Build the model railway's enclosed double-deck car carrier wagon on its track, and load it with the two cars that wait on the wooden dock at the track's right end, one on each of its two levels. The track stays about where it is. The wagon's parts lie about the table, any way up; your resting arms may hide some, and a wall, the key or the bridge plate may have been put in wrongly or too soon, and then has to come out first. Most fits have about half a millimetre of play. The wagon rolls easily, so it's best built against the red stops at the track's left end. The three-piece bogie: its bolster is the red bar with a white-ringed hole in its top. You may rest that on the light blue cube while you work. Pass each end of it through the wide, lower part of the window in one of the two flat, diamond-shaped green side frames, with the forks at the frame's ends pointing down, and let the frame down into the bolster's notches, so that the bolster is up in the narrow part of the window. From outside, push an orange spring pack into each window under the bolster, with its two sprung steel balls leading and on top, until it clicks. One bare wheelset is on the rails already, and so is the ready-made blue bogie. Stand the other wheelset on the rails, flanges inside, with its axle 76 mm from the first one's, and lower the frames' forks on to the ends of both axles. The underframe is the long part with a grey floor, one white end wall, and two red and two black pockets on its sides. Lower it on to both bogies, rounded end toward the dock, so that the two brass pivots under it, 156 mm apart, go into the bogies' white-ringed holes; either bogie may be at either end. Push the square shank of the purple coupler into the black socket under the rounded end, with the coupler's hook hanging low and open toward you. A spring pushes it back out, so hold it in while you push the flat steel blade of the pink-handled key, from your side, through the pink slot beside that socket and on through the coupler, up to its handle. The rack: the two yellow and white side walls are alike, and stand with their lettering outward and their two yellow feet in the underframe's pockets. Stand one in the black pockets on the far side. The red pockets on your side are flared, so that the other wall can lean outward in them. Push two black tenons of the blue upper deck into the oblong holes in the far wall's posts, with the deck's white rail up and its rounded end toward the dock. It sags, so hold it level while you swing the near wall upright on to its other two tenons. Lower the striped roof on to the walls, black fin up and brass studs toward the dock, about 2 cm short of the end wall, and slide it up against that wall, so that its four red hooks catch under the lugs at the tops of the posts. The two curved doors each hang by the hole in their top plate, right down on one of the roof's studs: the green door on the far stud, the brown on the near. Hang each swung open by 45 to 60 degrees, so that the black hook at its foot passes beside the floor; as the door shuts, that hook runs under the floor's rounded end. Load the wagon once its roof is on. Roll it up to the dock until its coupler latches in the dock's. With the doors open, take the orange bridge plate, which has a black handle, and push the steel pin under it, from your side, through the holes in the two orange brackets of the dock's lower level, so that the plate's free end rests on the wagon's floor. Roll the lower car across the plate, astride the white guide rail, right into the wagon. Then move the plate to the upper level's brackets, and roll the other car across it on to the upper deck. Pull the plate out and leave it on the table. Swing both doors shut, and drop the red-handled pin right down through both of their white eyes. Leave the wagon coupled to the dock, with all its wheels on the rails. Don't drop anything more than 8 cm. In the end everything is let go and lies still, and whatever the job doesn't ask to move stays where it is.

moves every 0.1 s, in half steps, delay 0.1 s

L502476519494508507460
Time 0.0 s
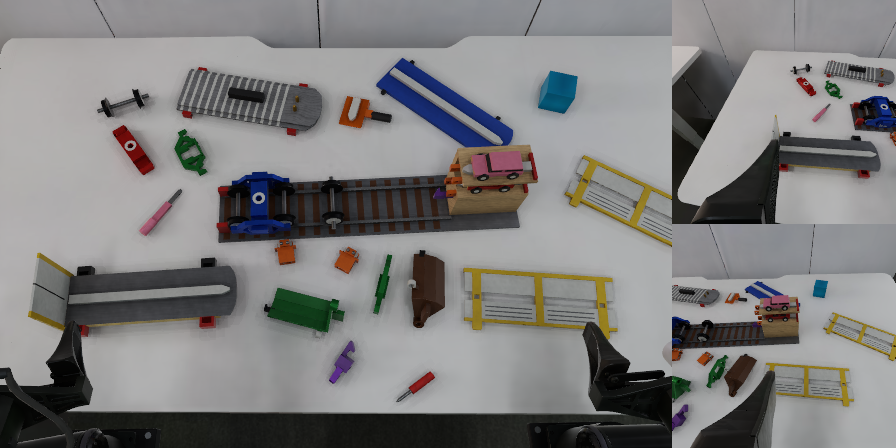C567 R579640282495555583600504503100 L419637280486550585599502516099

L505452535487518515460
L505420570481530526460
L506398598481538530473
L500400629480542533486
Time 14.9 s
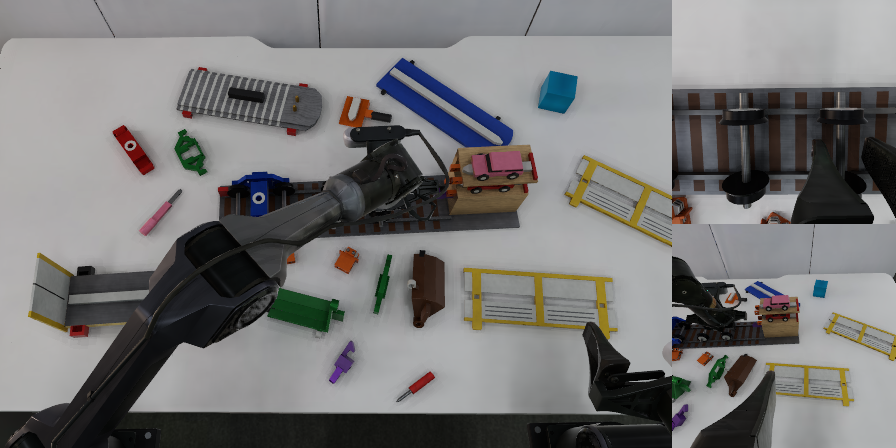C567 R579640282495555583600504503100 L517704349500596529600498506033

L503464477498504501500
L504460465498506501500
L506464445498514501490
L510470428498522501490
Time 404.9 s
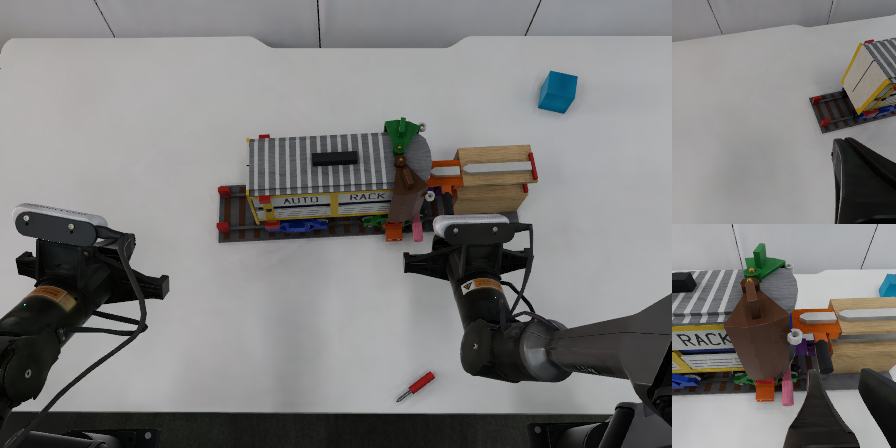C567 R542678327496552586600502503034 L436655313515565575598499481000

R495514528502498499500
R494508522
R495506519
R497504519
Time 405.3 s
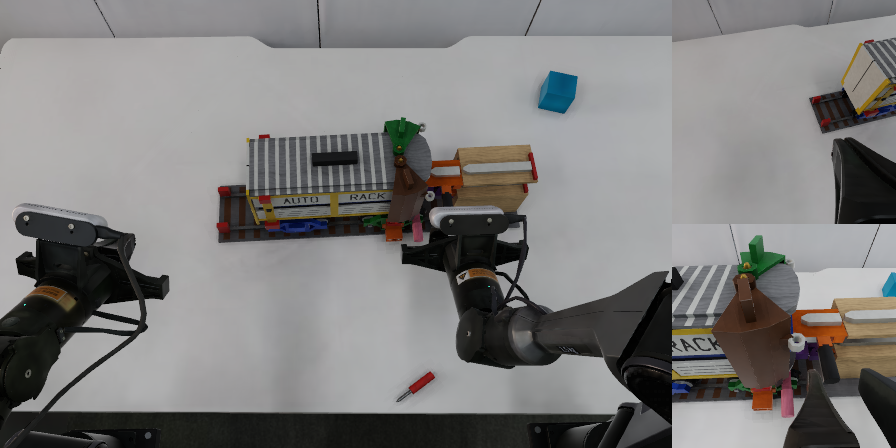C567 R542680331497552585600501503034 L436655313515565575598499481000

R497506519
R497504517
R497504517
R497504517
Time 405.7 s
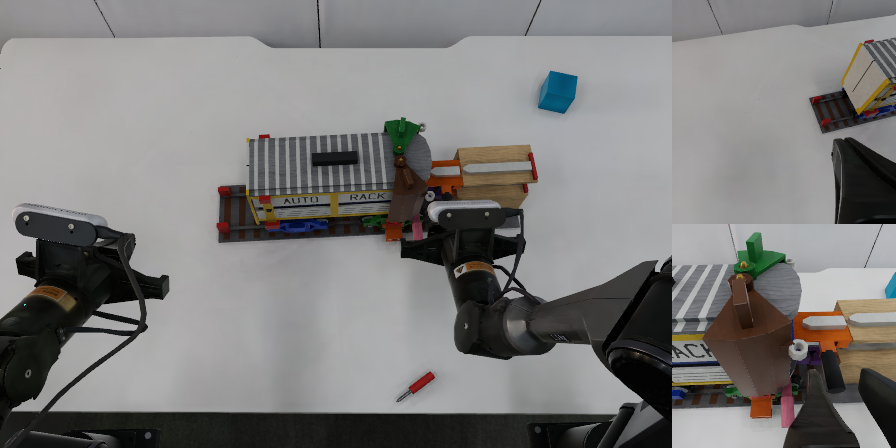C567 R542682333497552585600501503034 L436655313515565575598499481000

R497504512
R497502508
R498500505
R499498503
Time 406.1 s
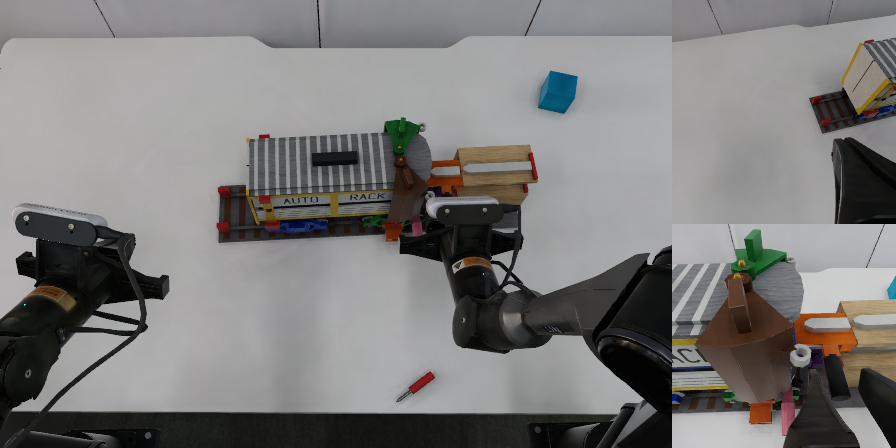C567 R542683335497552585600501503034 L436655313515565575598499481000

R499496503
R499496503
R499496503
R498498501503498501466
R498498501503500501466
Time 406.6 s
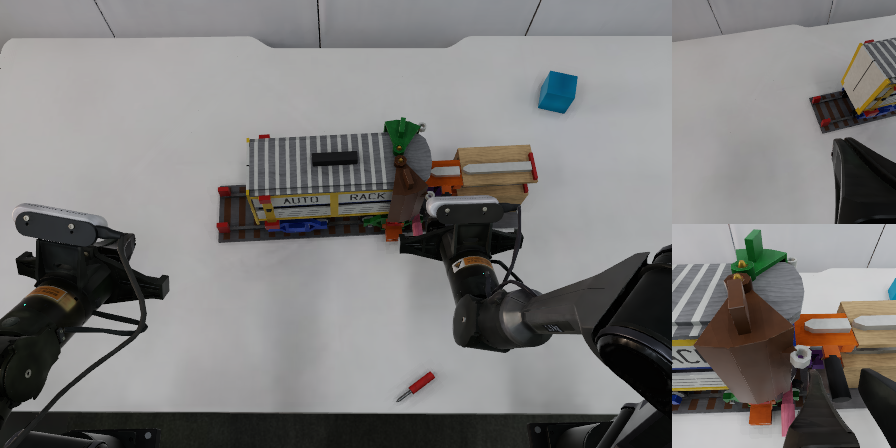C567 R542683335496552585600501504027 L436655313515565575598499481000

R500498500502500499481
R500498500502500499488
R501498502502500499488
R501498502502500499488
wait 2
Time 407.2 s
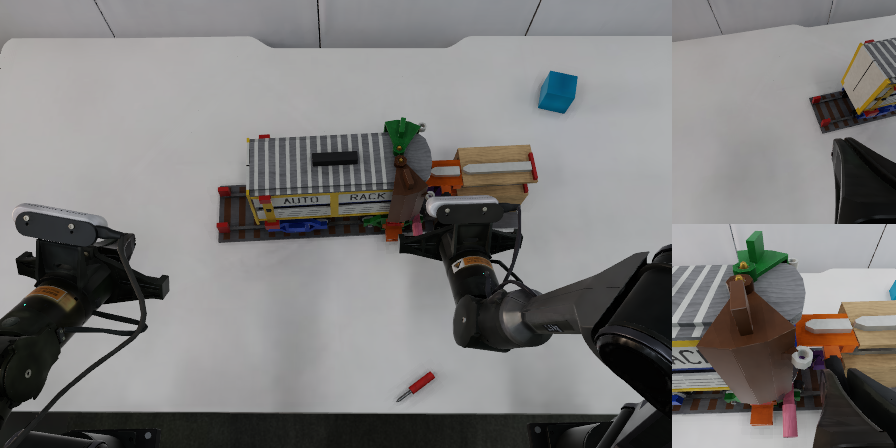C567 R541683335496551586600502504013 L436655313515565575598499481000

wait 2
R500500496
R499500492
R501500493
R501500493
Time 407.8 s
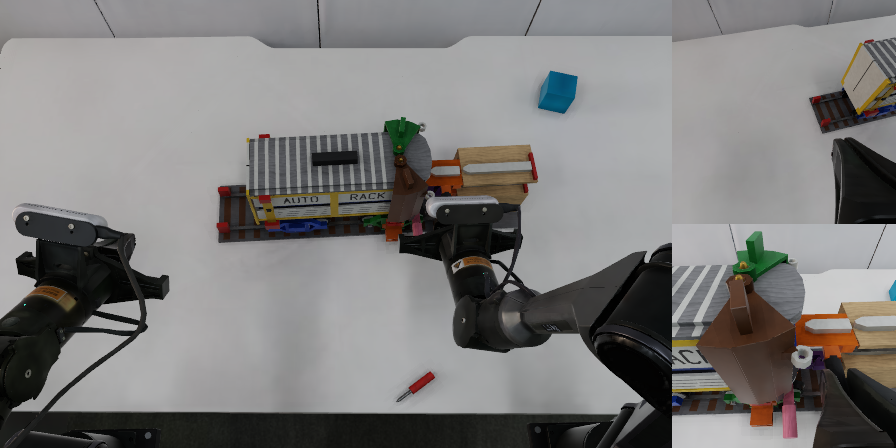C567 R541683335496551586600502504013 L436655313515565575598499481000

R501500493
R501500493
R501500493
R500500496
R500500491
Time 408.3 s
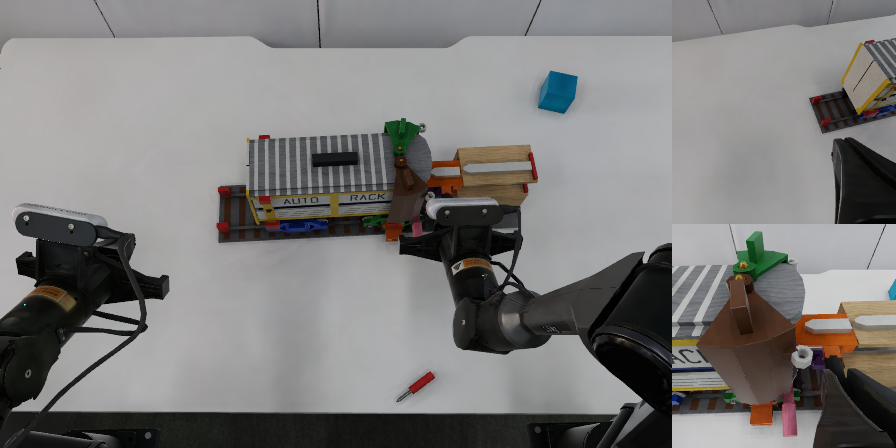C567 R541683335496551586600502504013 L436655313515565575598499481000

R501500487
R500500485
R502500484
R502500484
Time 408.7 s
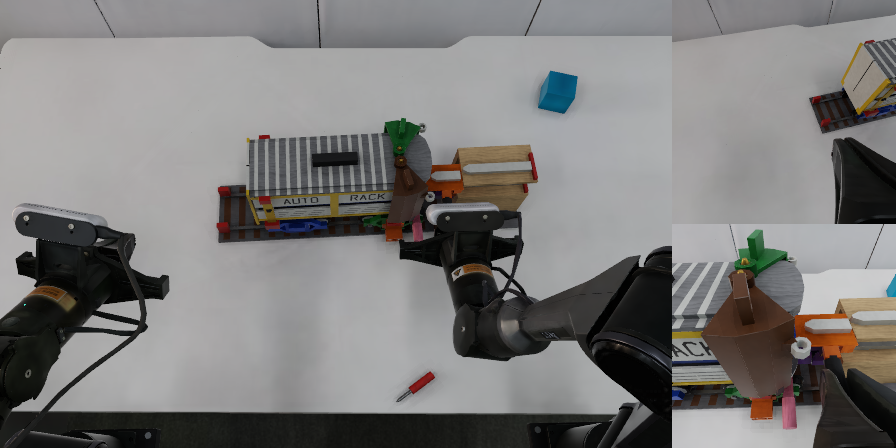C567 R542683333496550586600501503013 L436655313515565575598499481000

R501500487
R501500487
R502500484
R501500487
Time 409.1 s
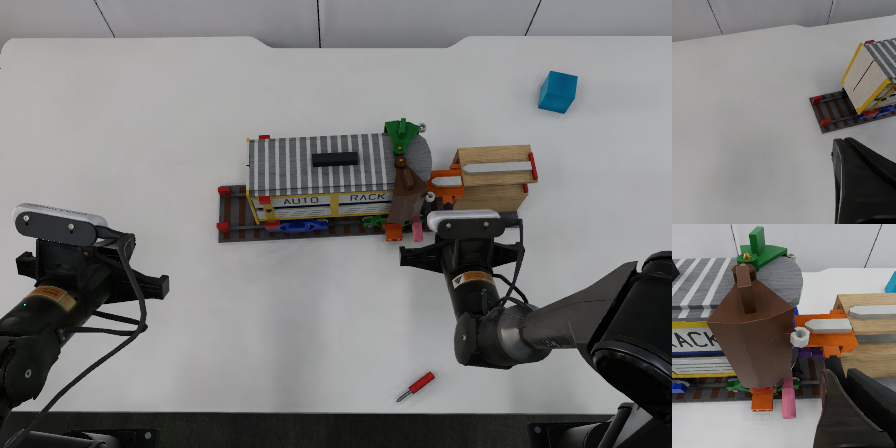C567 R542683331496550586600501504013 L436655313515565575598499481000

R502500486
R502500484
R501500487
R502500486
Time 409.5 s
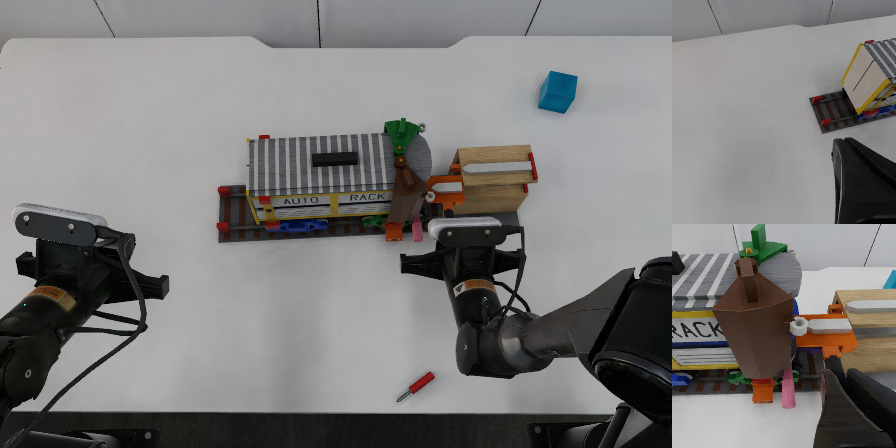C567 R542683328496550586600501504013 L436655313515565575598499481000

R502500486
R503500488
R506500493
R505500498
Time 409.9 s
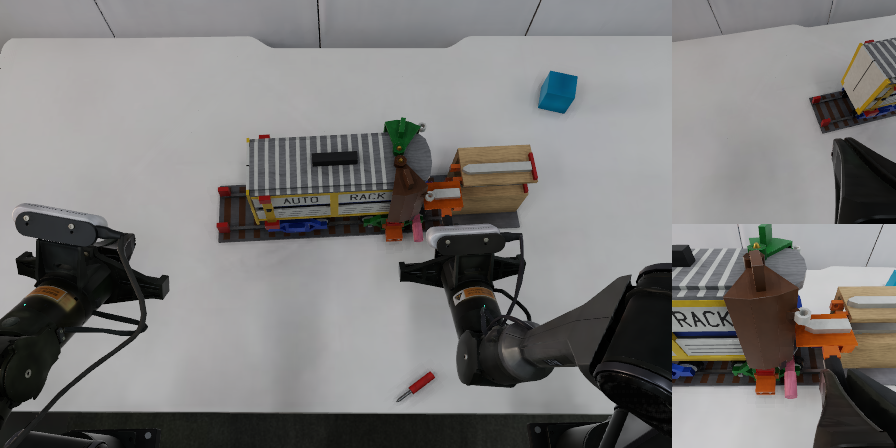C567 R541683326495550586600500506013 L436655313515565575598499481000

R504500500
R504500500
R505500502
R504500500
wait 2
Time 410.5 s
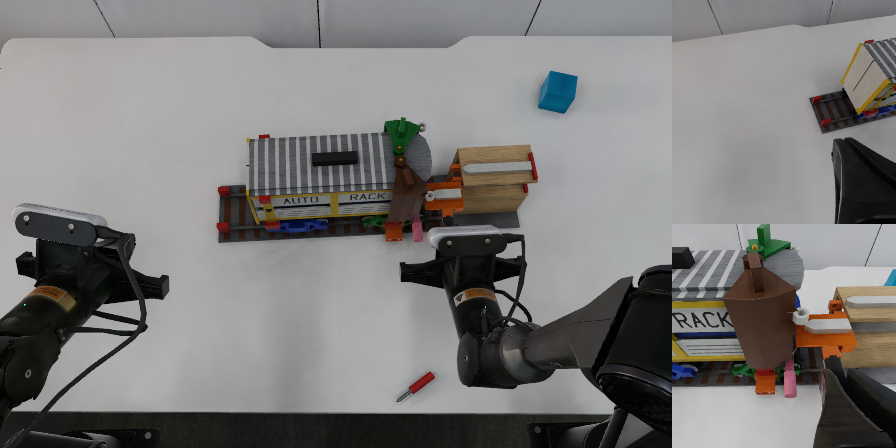C567 R541682326495550586600501505013 L436655313515565575598499481000

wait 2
R503500488496500502490 L519486518496512502540
R506498478494500501490 L538472536492522506540
R508498459493496499490 L567456562489538509540
R506500445491492495490 L589454579483548512540
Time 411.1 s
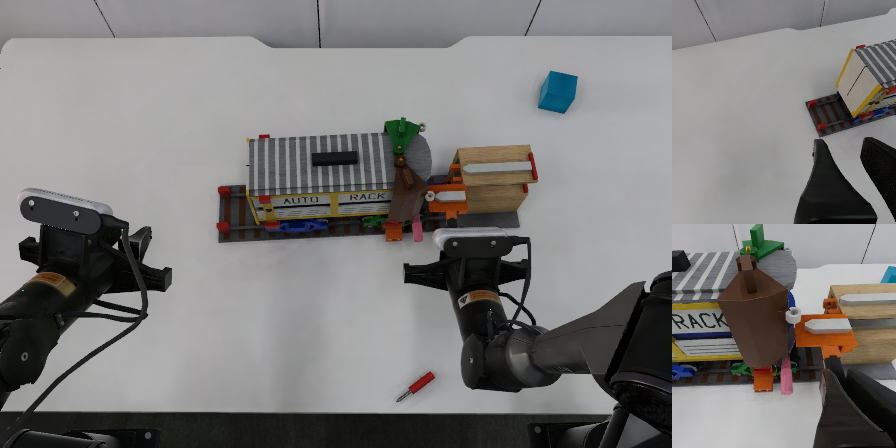C567 R543682324496551586600503504013 L439651316519566573597501474038

R491508436493478488490 L616464589481560513540
R477514434493466484490 L632474590481568513530
R444524437494446481490 L645490585483572512513
R418532442495432478490 L654500576484574509500
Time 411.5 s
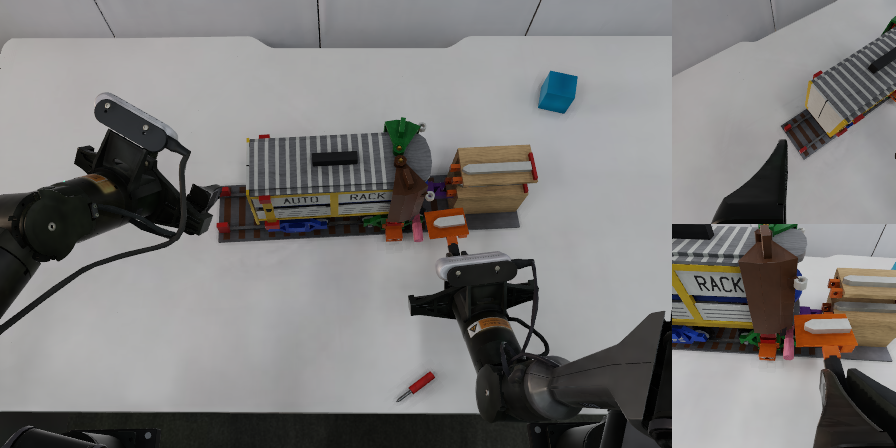C567 R542683314489555583599498515013 L457646333534575557583503445088

R382538450494420481490 L661514567488574507500
R359546453495414483490 L665524556491576504500
R341552457496412486490 L666538540493578499500
R329550464498412490490 L667546527494580496500
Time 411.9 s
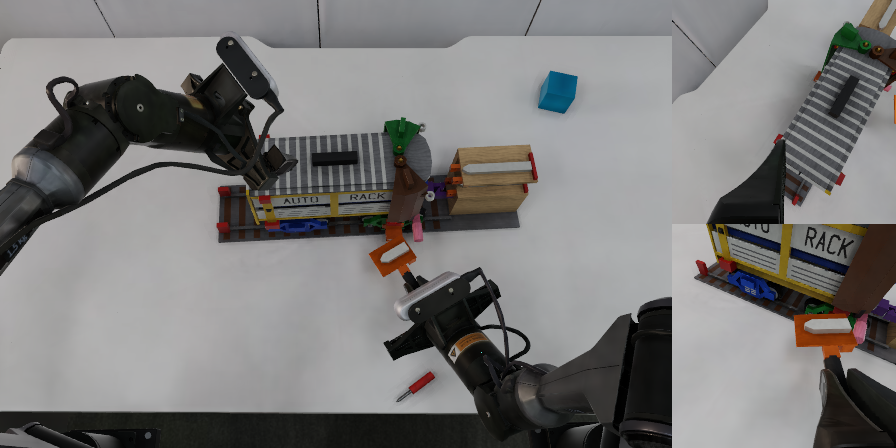C567 R525689306462560570584490554013 L482648346550580534554503416089

R331550474501416493490 L654548513495574493500
R338552480504420494490 L641550501497566493500
R369554486507434495490 L609542494499550492500
R396552491507446497490 L585534489499538494500
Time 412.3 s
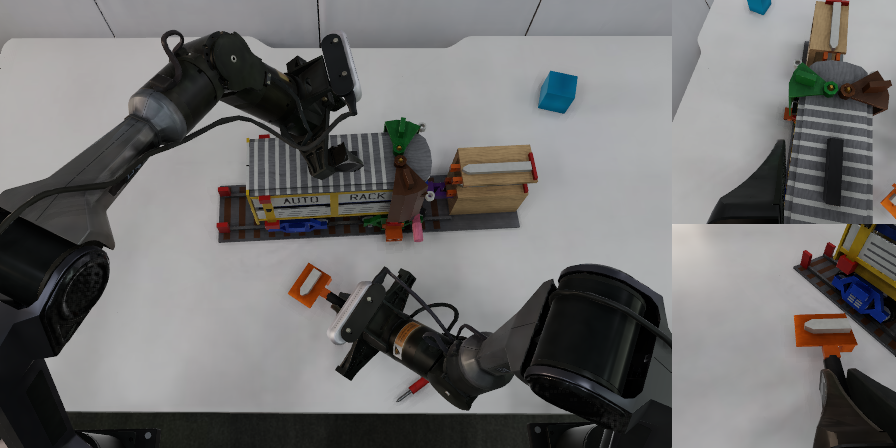C567 R499697303438562547552489584013 L506658350561579511518500402089

R435548496505464498490 L554522489498522495500
R462542499505478498490 L533512490498512496500
R480526500504488498490 L517504490497506497500
R487510501504494500490 L513500490497506497500
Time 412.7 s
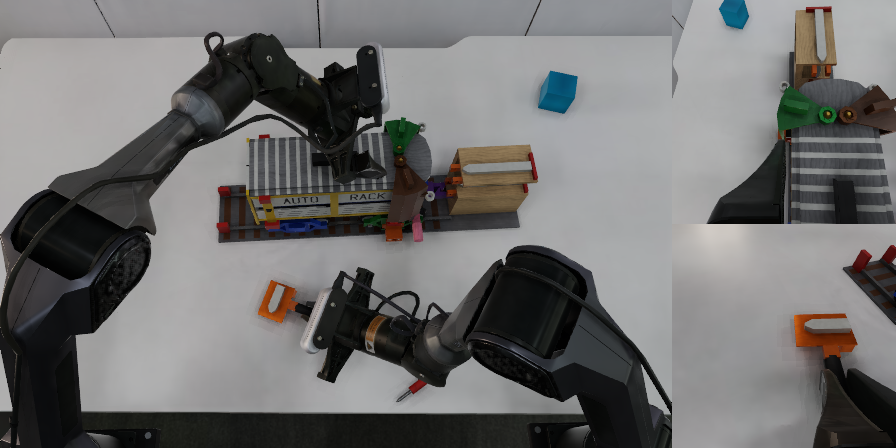C567 R489705302431563536536487592013 L514662350563578505507501400089

R488500503503496503490 L513498490497504497500
R486496504504496505490 L511498491
R488496503504496505490 L511500491
R488498503503496503490 L511500491
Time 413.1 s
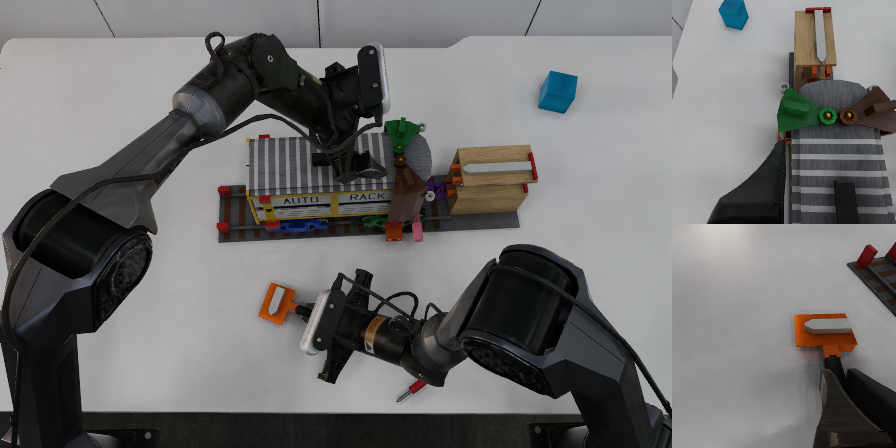C567 R489706302431564535535487593013 L515662350563577505507501400089

R490498502 L509500491
R494498501 L506500493
hold
hold
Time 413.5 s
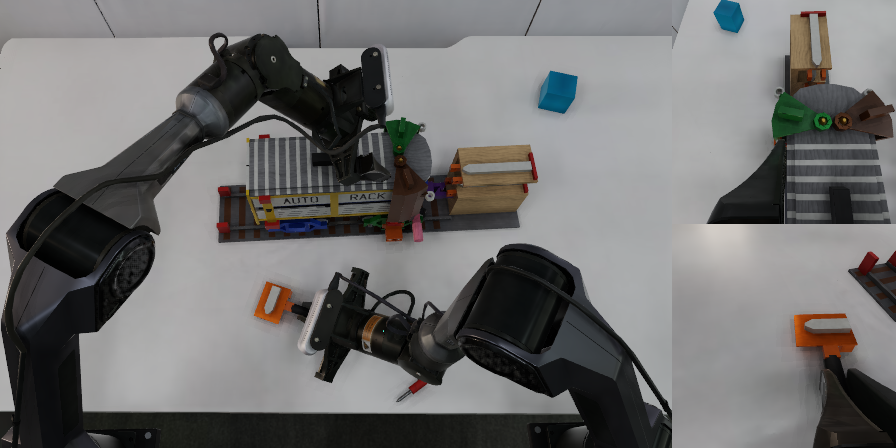C567 R488706302430562535534486593013 L516662349564577503506499400089

R500504500
R500510500
R499512498
R497512499
R497508499
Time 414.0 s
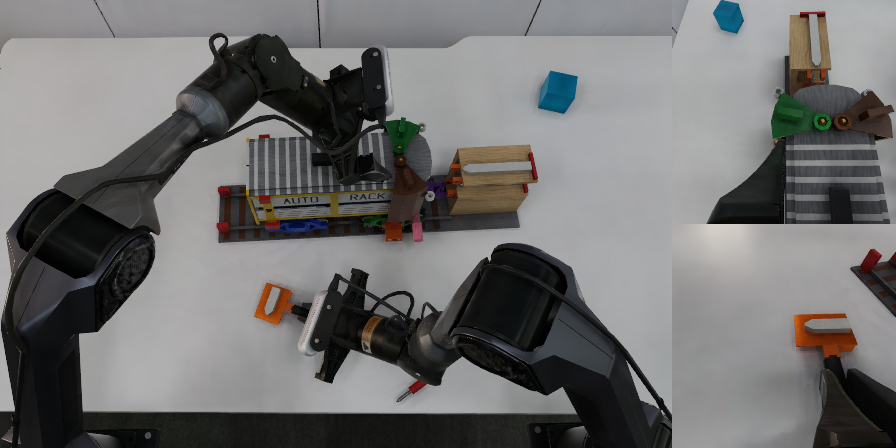C567 R488707302430562535534486593013 L516662349564577503505499400089

R501506497
R503506497
R504506498
R504506498
R503506497
R503506497
R504506498
R504506500
R504506498
R504504498
R504504498
R504504498
R504504498
R504504498
R504504498
R502504499
R502504499
R502504499
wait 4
R500500500
hold
hold
hold
R500498500 L503504501
R502494499 L507508501
R501492502 L509510500
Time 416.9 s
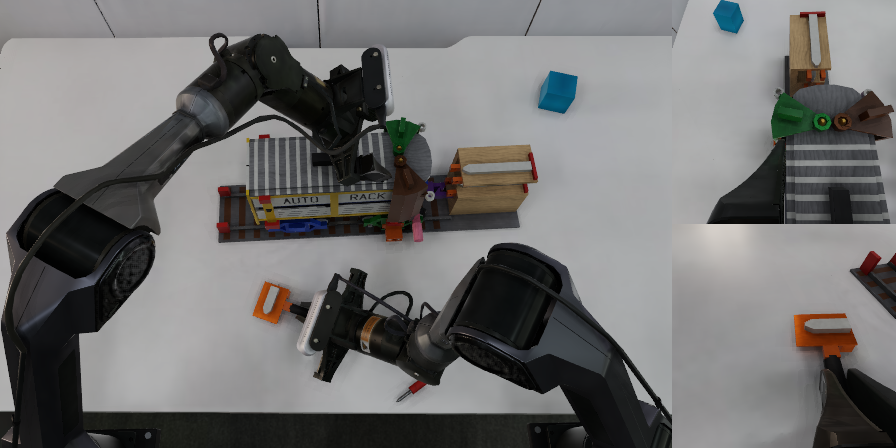C567 R487707302429561535534486593013 L516662349564577503505499400089

R501492502501500502528 L511512500
R500492500501500502528 L512510501
R500492500501500502521 L511510504
R500482500502500505500 L510506507
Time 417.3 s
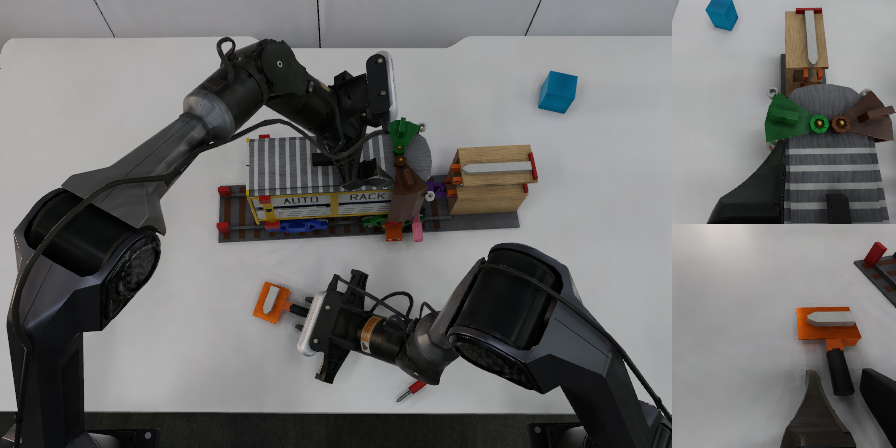C567 R488709302431564534533486593037 L517664348563577501504498400089

R504476498503500507500 L508504508
R507474497503500507500 L508502508
R507468497503500507500 L508502508
R505466498506500508500 L508502508
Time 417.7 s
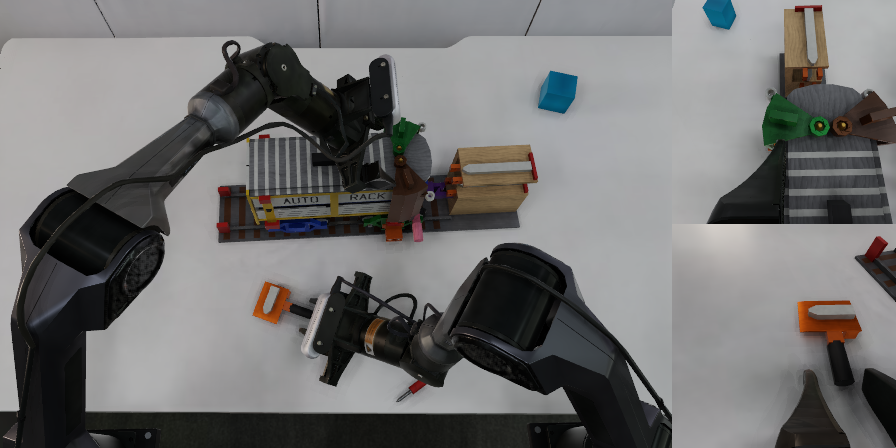C567 R490709301432565534533486593040 L518666348563577501504497400089

R502464499506500508500 L508500508
R502464499506500508500 L508500508
R499464503505500511500 L508500508
R501466502505500511500 L509498509
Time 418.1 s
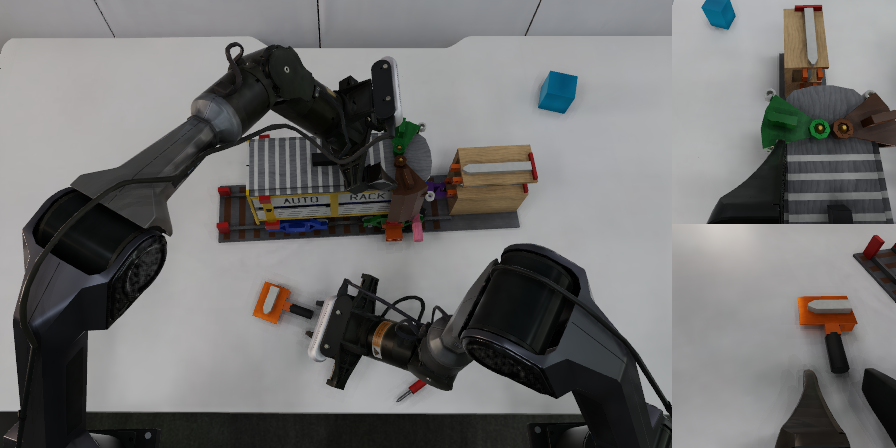C567 R492707299432566533533486593040 L519666348563577501504497400089

R501464502505500511500 L509498509
R500462500507500510500 L507496510
R500462500507500510500 L507496510
R500462500505500511500 L509496509
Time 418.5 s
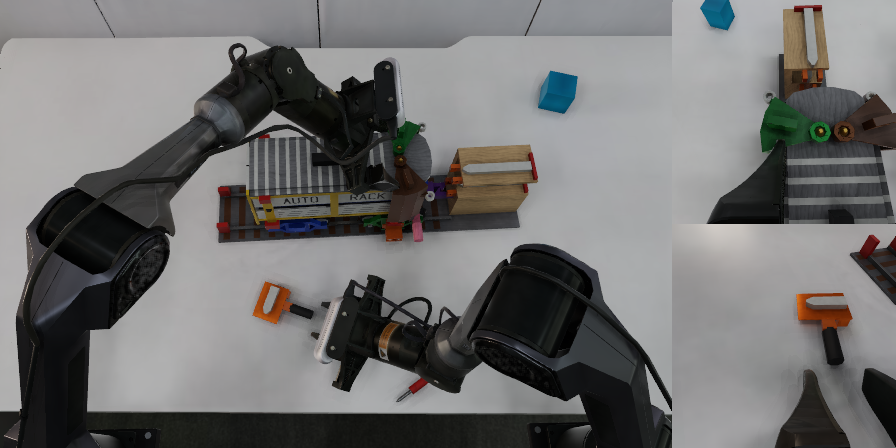C567 R494706299433566533533486593040 L519667348563577501504498400089

R503462501505500511500 L509496509
R502462499505500511500 L508496508
R498464501507500510500 L506496508
R493466503507500510500 L510496509
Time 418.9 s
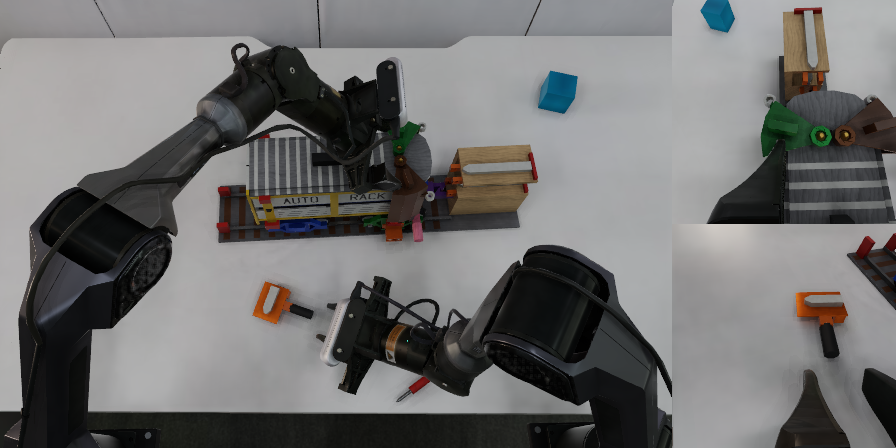C567 R497704298433566533533486593040 L520667348564577501503498400089

R491470504507500510500 L515496509
R490472507505500511500 L517496508
R490474507505500511500 L515498509
R490474507505500511500 L515498509503500501495
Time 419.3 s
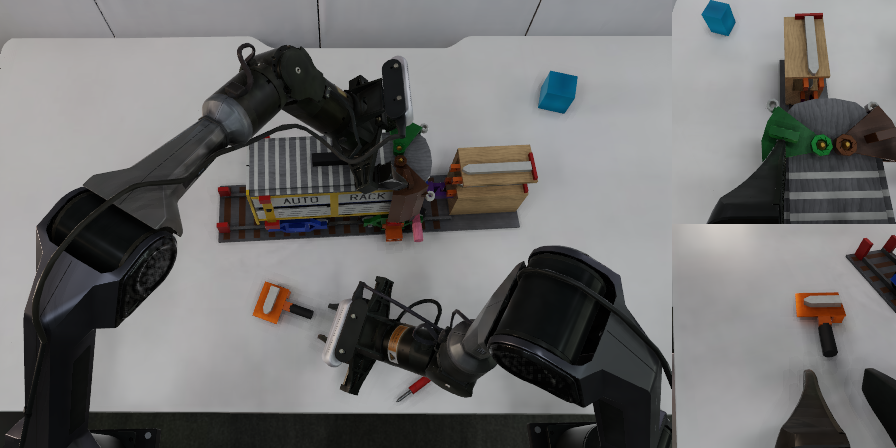C567 R497703297433566534533486593040 L522666348564577501504498400089

R489474505507500510500 L514498507503500501495
R491478504506500508500 L513498505500500500491
R495486502 L512498503500498500493
R499494503 L512500503500498500492
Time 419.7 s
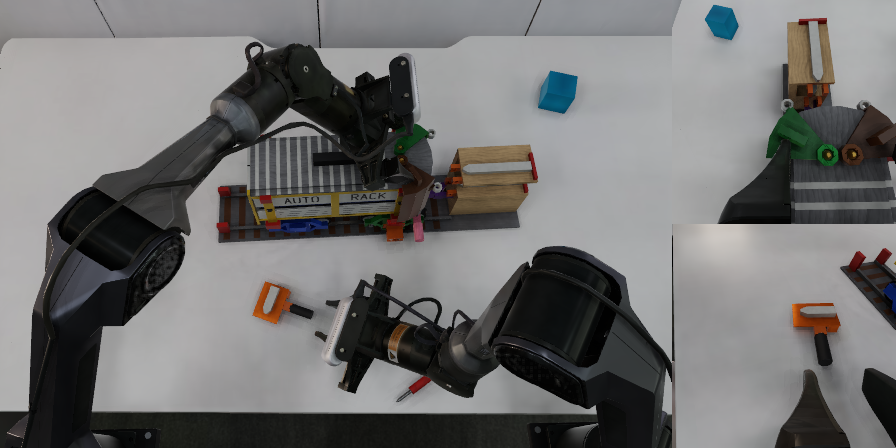C567 R496701298430562535534486593040 L524666349564577502504499400081

L513500501501500502494
L513500501501500502489
L512502501501500502491
L511504500499500503490
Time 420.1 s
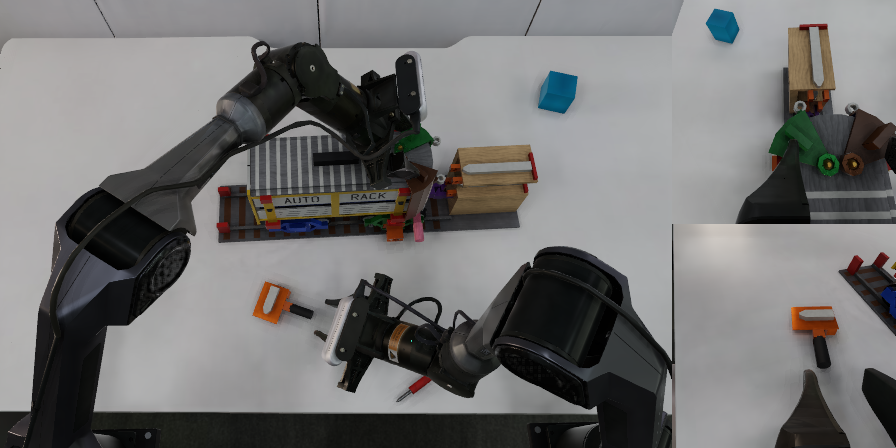C567 R496700298430562536534485593040 L526665350565576502504499400068

L509506500499500503494
L508506499499500503490
L508506499499500503492
L506508499499500503493
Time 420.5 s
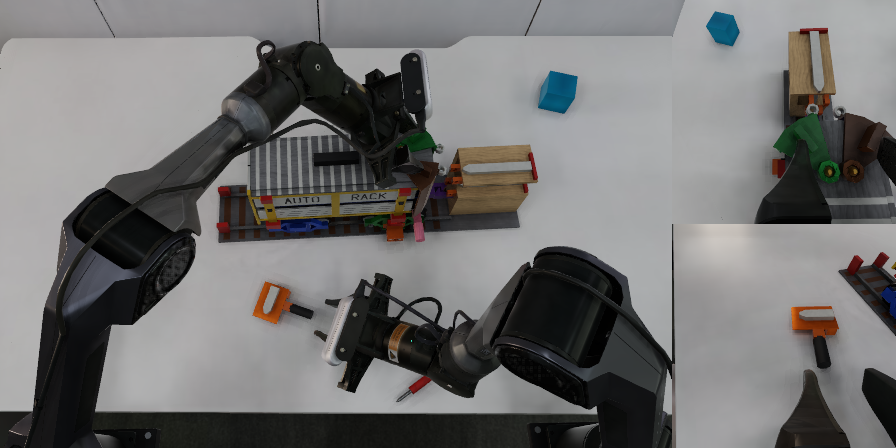C567 R496700298430562536534485593040 L528665350565576502504499400056

L502508499
L501508497
L499508498
L499508498
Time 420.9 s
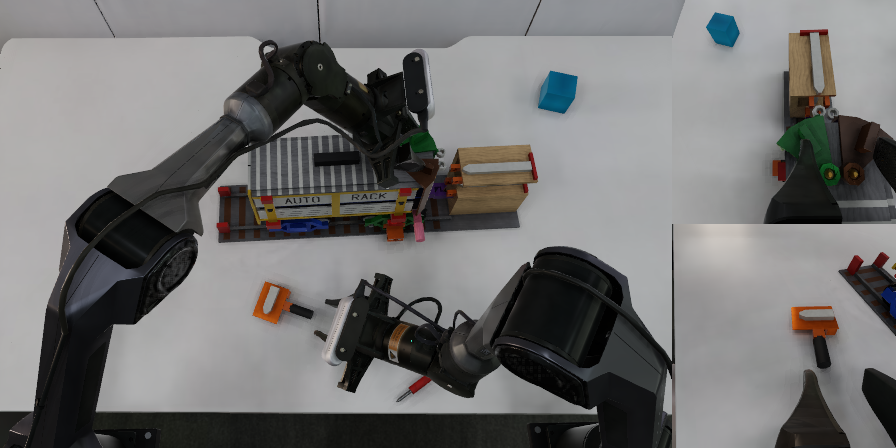C567 R496700298430562536534485593040 L528665350565576502504499400051

L499508498
L500508500
L500508500
L500506500
L499506498
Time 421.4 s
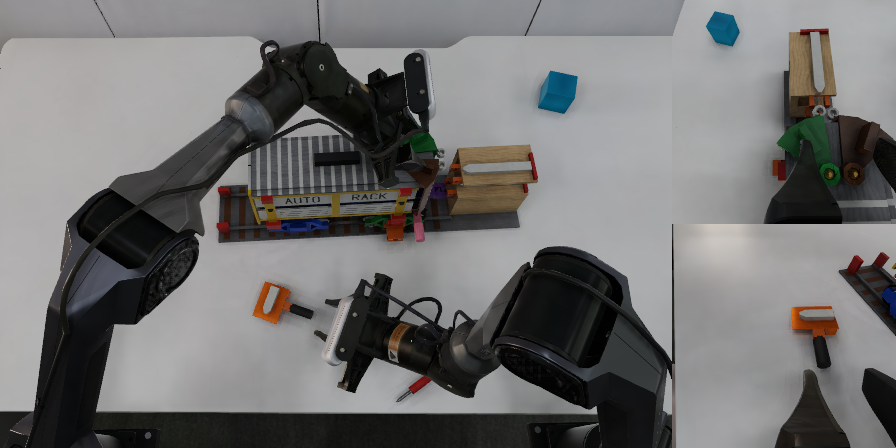C567 R496700298430562536534485593040 L528665350564577502504499400051

L499504498
L499504498
L499504498
L499504498
L500504500
L499504498
L499504498
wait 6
L500502500500500500523
L500502500500500500523
L499498503502500499512
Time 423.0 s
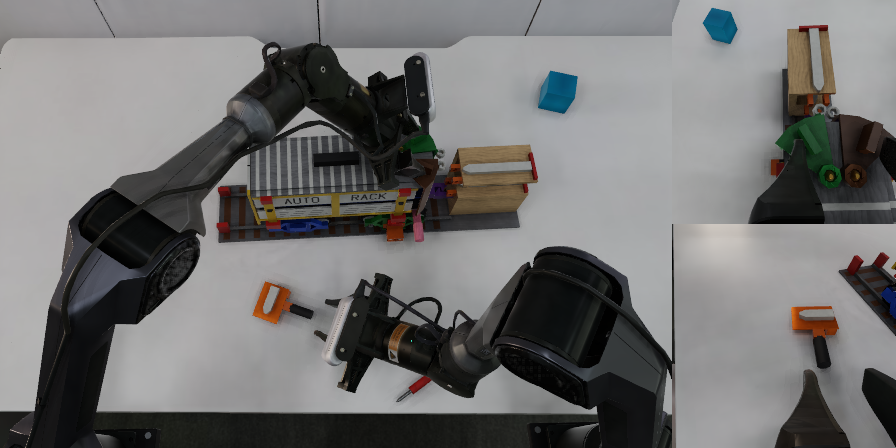C567 R496700298430562536534485593040 L528667349563578501504498400067

L501482506
L501482506
L501482506
L501484506
L507486506
L516486506
L521486508
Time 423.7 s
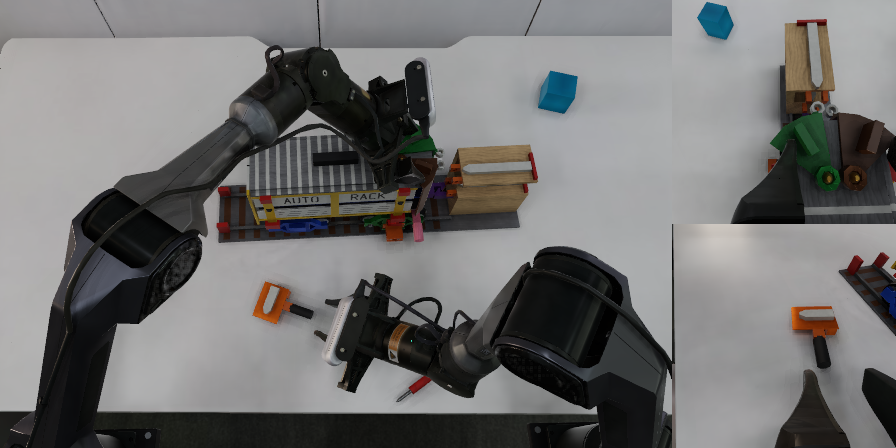C567 R496700298430562536534485593040 L528668349563578501504498400073

L525490507
L521498502
L520502500
L519502498
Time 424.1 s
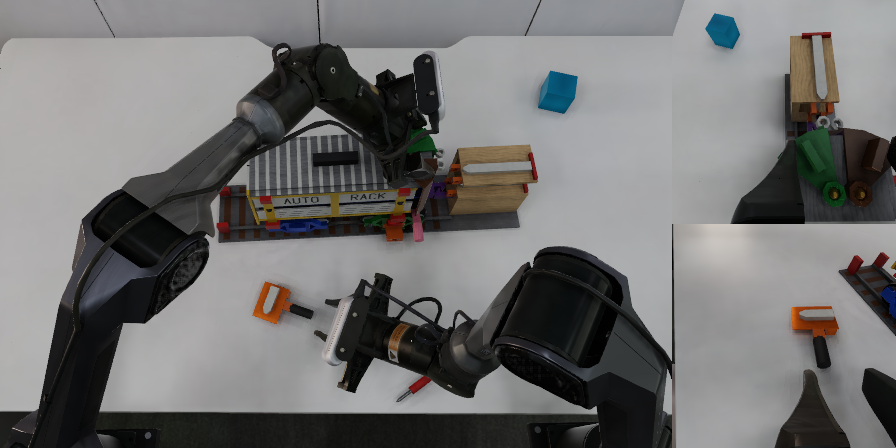C567 R496700298430562536534485593040 L532666350564577503505500400073

L519500498
L513500499
L508500499
L504500498498500501491
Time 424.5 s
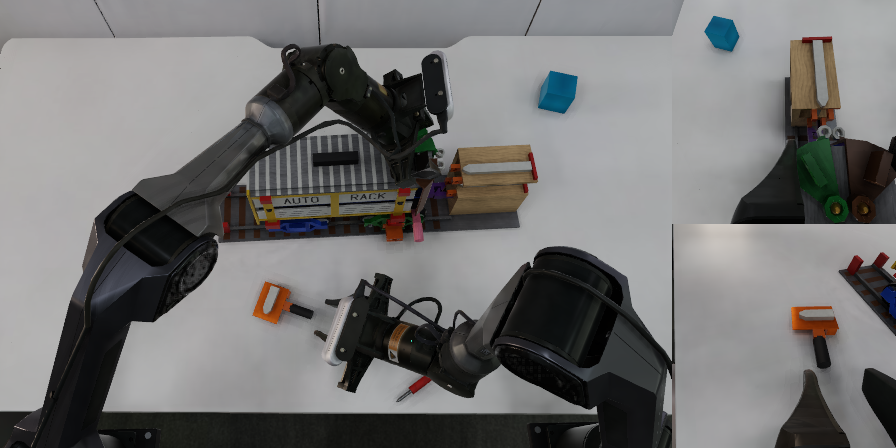C567 R496700298430562536534485593040 L534666350564577503505500400073

L504500498498500501491
L504500498498500501495
hold
hold
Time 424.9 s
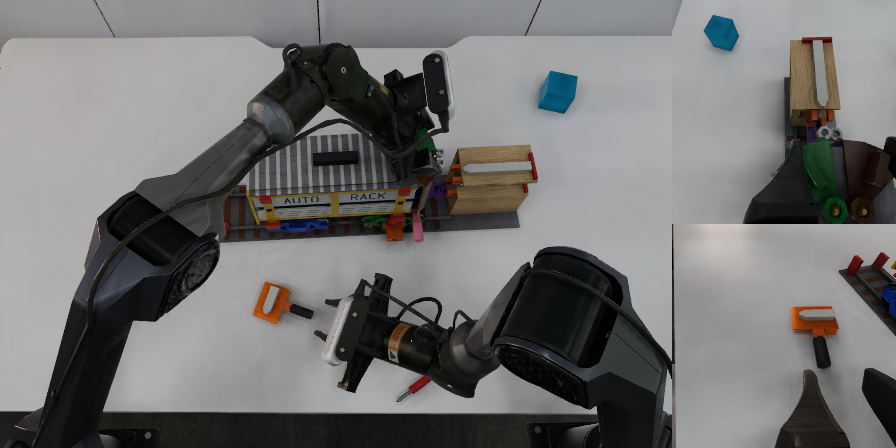C567 R496700298430562536534485593040 L534666350564577502505499400065

hold
L500500500500500500494
L500500500500500500494
hold
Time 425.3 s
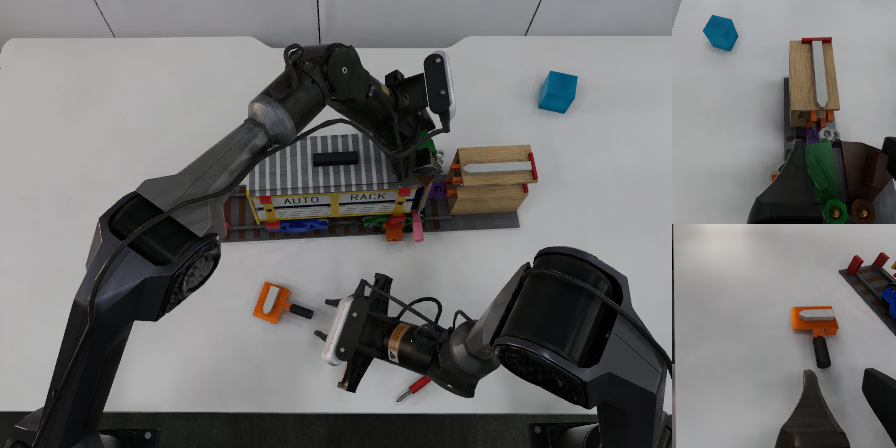C567 R496700298430562536534485593040 L534666350563577502505499400061

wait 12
L499500498
hold
L499500498500500500495
L499500498500500500495
hold
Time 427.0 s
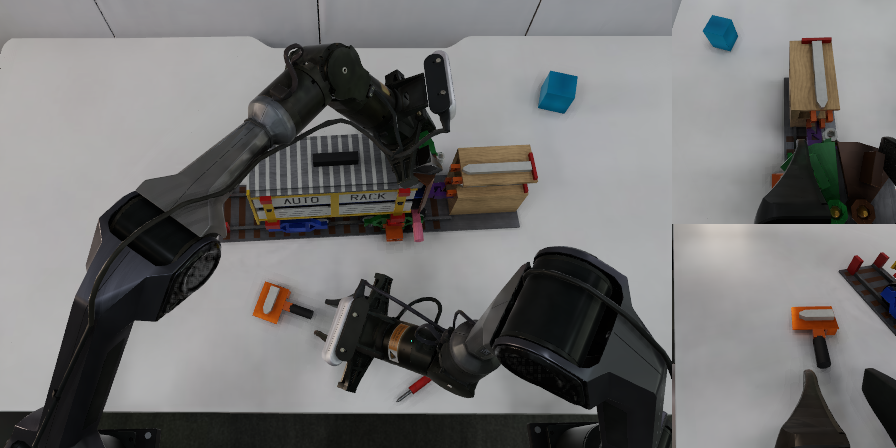C567 R496700298430562536534485593040 L534666350563577502505499400057

hold
hold
hold
hold
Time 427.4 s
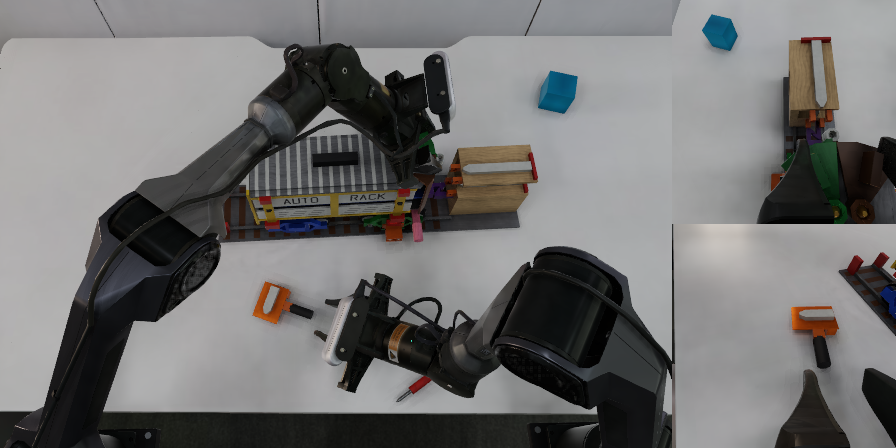C567 R496700298430562536534485593040 L534666350563577502505499400056

hold
hold
hold
R525498502499504492500 L500500500500500500518
R553496505499510483500 L500500500500500500518
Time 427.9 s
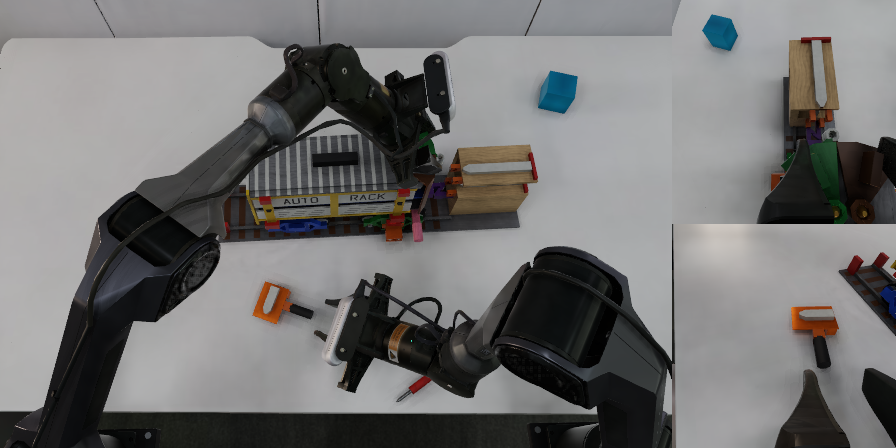C567 R496700298430562536534485593040 L534666350563577502505499400056

R585502510491520474500 L498492501500500500510
R608510518484532468500 L496484502
R612520521468546468500 L487474501
R607526520459554472500 L481466502
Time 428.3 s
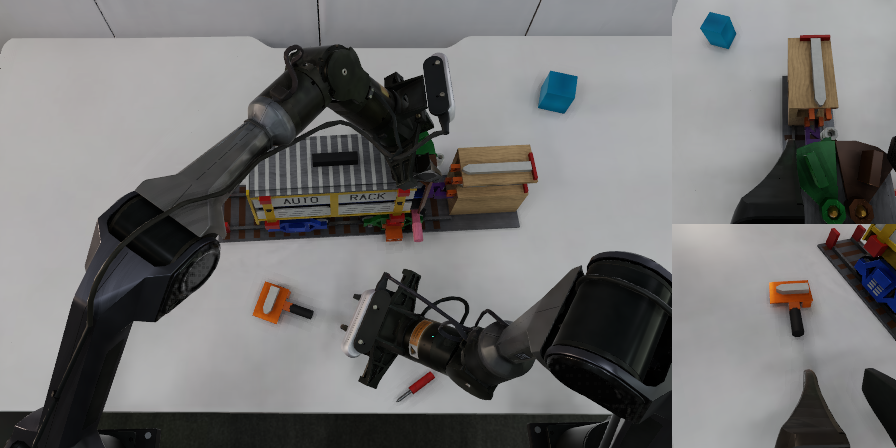C567 R508699300442571540543484589040 L534667349563578501505498400074

R591524512450558481500 L464456503
R574520504445562489500 L450454500
R551512497444562496500 L426456502
R538506492443564504500 L413454501
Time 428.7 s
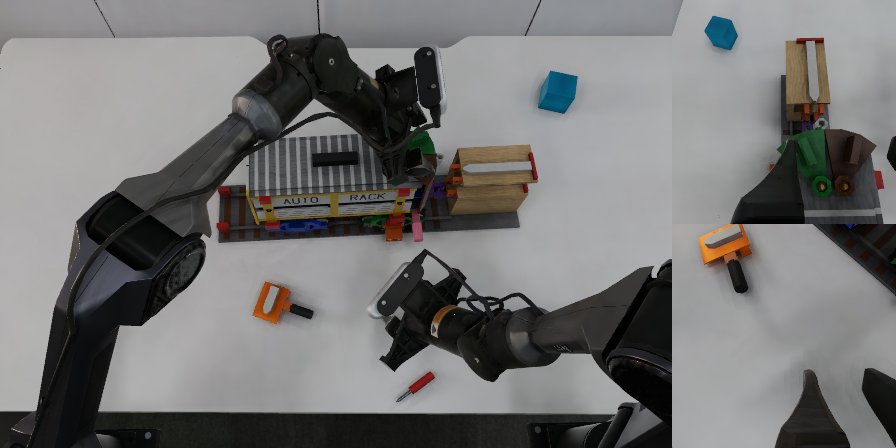C567 R523702303464586535568499573040 L529661349563578502505498400074

R528502485440564507500 L410456498
R524498481439566510500 L411458496
R516492477441562511500 L425464494
R512488477443560510500 L437470495
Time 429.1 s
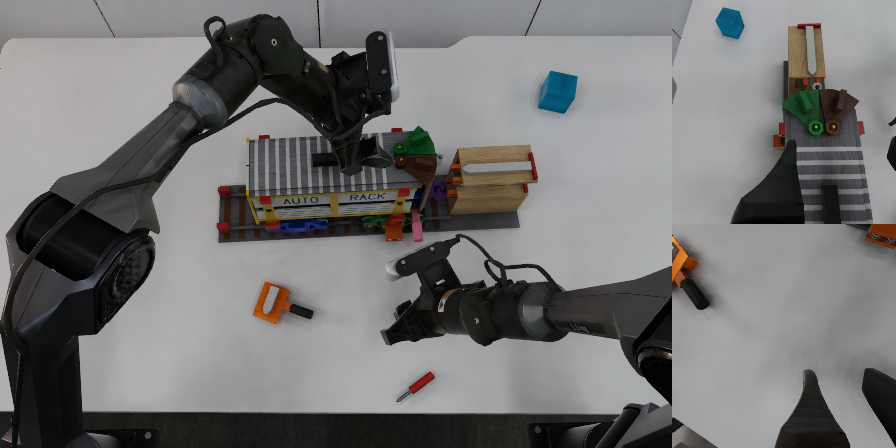C567 R529702301472594519589519541040 L515655349563578502505499400074

R507484477444558512500 L462480497
R505482476442560512500 L481488497
R499478474439558516500 L494492496
R494474472440558518500 L497492497
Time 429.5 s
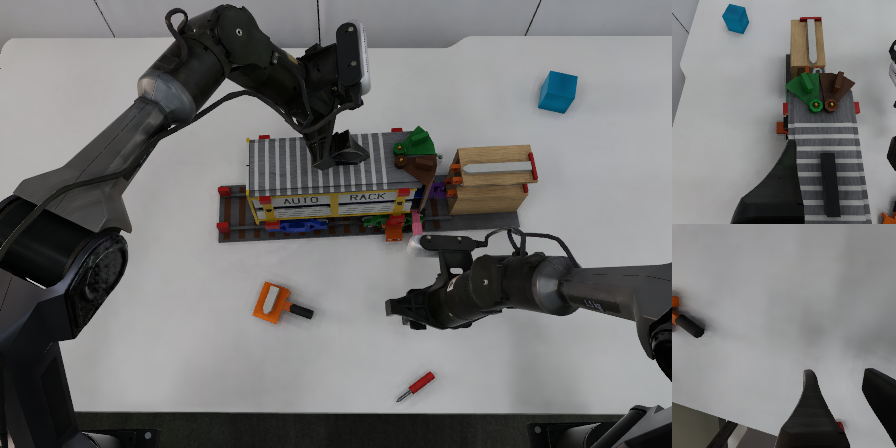C567 R531700298470595501595530501040 L508652349563578503506499400074

R493474470438556519500 L497492497
R493474470436556519500 L497492497
R501480469436554518500 L499492498
R506486464433554517500 L499494498
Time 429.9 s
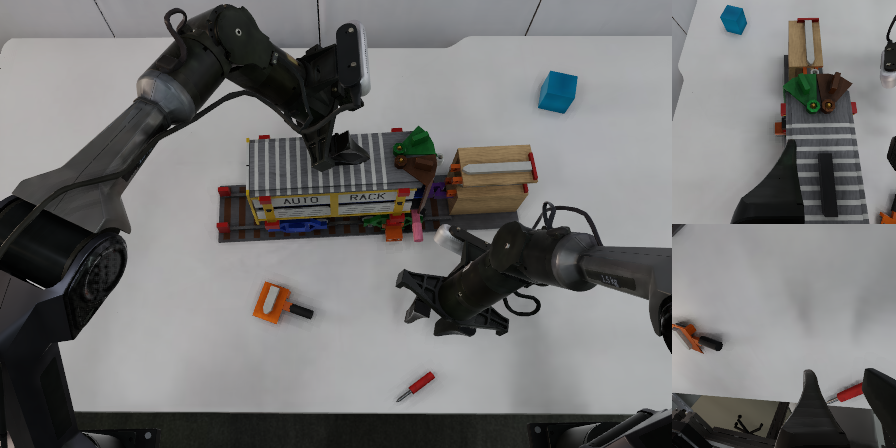C567 R532697295459590484586532460040 L508652349563577502505499400074

R516496456433552512500
R523504448432550510500
R527512438440542507500
R527518433443534505500
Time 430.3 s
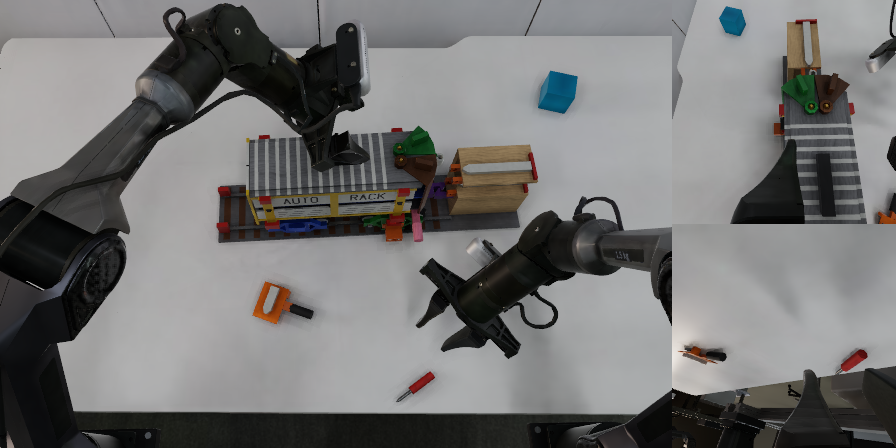C567 R535697291448581472569520431040 L508651348564577502505499400074

R515516441458522503500
R504514450469514503500
R495508463480508504500
R489506476486504504500
